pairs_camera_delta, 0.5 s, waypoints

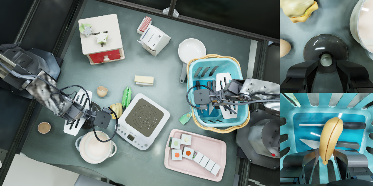R 290 21 689, -1 14 99, -9 -99 14, 25. L -207 81 684, 0 23 97, -30 93 -22, 25. Camera 719, 1 -23 -97

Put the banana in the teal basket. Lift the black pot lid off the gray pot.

R: position x=-1 y=+0 z=+1 grip=+22 | L: position x=+0 y=+0 z=+0 rotation rx=+0.1 ry=+0.3 rz=+0.6 grip=+19
